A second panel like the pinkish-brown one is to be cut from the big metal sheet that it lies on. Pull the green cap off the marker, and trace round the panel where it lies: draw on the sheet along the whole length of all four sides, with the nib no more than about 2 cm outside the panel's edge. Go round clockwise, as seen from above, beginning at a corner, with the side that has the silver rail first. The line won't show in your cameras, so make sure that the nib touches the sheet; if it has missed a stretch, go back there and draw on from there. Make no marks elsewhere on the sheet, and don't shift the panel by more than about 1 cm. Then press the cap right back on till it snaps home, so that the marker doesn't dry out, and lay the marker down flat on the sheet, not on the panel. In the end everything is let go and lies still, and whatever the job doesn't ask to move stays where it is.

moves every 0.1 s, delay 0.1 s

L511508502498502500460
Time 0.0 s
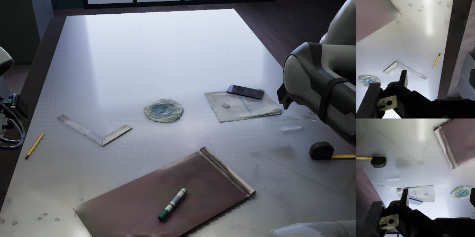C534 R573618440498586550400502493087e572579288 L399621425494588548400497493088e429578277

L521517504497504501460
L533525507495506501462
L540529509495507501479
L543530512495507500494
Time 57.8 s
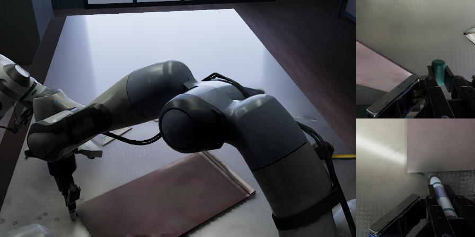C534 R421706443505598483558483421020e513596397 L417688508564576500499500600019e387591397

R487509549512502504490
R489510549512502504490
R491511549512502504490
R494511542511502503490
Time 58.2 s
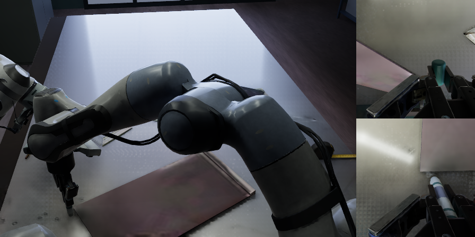C534 R418706447502599488559489420020e513596397 L417688508564576500499500600019e387591397

R496510534511502503490
R498510530510525501490
R499510528509548499490
R501511526508567498490
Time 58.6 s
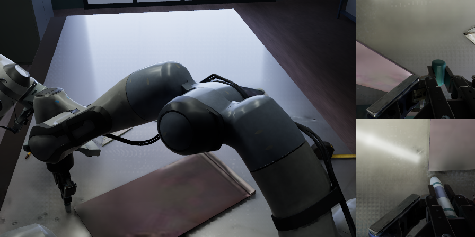C534 R416706449499600492551493414020e512596397 L417688508564576500499500600019e387591397

R503511523507575498490
R504511520505578498490
R505511519504579499490
R505511518504580499490
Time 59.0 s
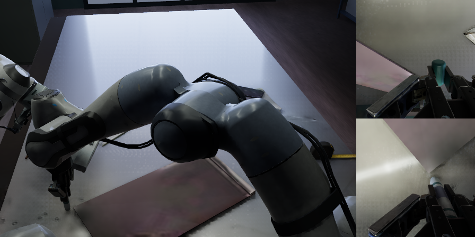C534 R415706451499600497481497402020e510595393 L417688508564576500499500600019e387591397

R505511517504580499490
R505511513504557500490
R504511509504534501490
R504511509503517501490
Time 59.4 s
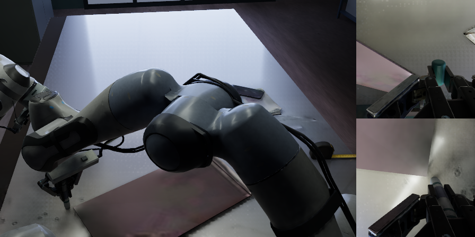C534 R415706451499600500424499435020e507594388 L417688508564576500499500600019e387591397

R505511509502510501490
R505511510501508501490
R505510510501507500490
R505510510501506500490
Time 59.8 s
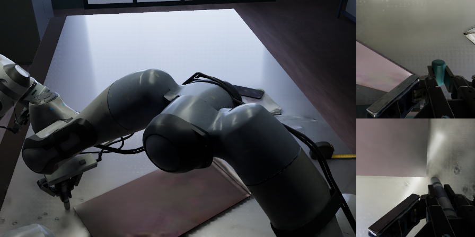C534 R415706451498600501420499440020e507594387 L417688508564576500499500600019e387591397

R505510510502506500490
R505510510502506500490
R505510510502506500490
R505510510501506500490
R504510510501506500490
R504510510501506500490
R504510510501506500490
R504510510501506500490
R505510510501506500490
R506506514501506501490
R507502518500506502490
R511503522499505503490
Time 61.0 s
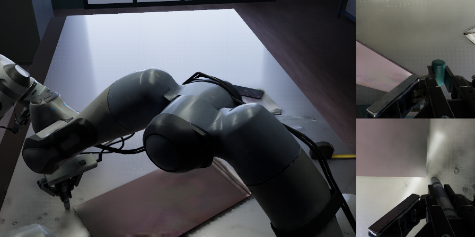C534 R415706451498600501419499441020e507593388 L417688508564576500499500600019e387591397

R515503526498505505490
R520503530497504507490
R523504533497503508490
R526504532497502509490
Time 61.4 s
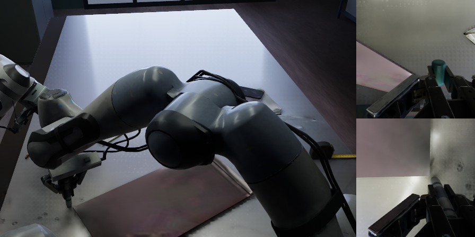C534 R417706454494600497418494444020e509593389 L417688508564576500499500600019e387591397

R528504530497502509490
R529505527497502508490
R531505525497502507490
R531504524498502505490
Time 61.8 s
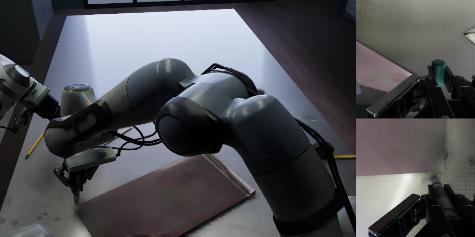C534 R423706460485599492418483445020e514590394 L417688508564576500499500600019e387591397

R531504524499502504490
R531504524
R530504524
R530504524
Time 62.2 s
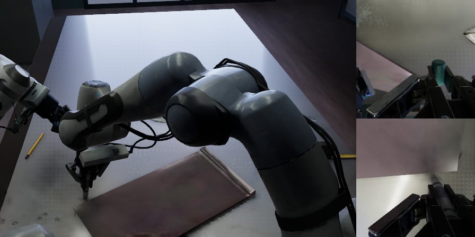C534 R429706463482598490419480445020e518589396 L417688508564576500499500600019e387591397

R529504524
R529504525
R530504525
R530504526
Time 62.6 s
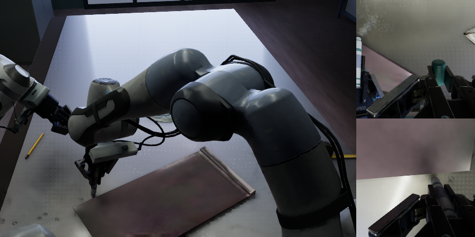C534 R435706467482598490419479445020e521587398 L417688508564576500499500600019e387591397

R531504526
R531504526
R531504526
R531504525
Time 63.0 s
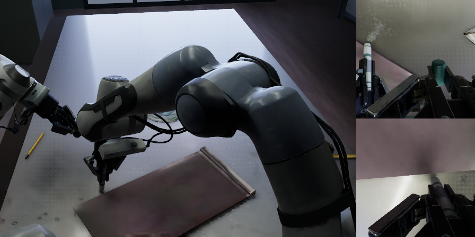C534 R440706471481598490419479446020e523586399 L417688508564576500499500600019e387591397

R532504525
R532504525
R533503525
R533503525
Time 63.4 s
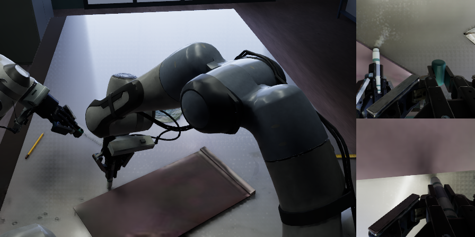C534 R446706474481598490419479446020e525586400 L417688508564576500499500600019e387591397

R533503525
R533503525
R533504524
R534504524
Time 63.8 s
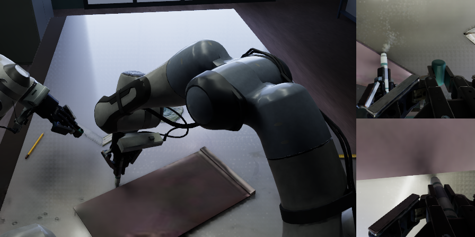C534 R452706478481598490419478446020e528585401 L417688508564576500499500600019e387591397

R535504525
R535503524
R534501524
R533502522
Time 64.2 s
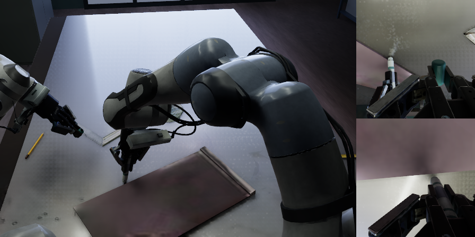C534 R458706482480598490419478446020e530585403 L417688508564576500499500600019e387591397

R532503520
R534506521
R535509522
R535511522
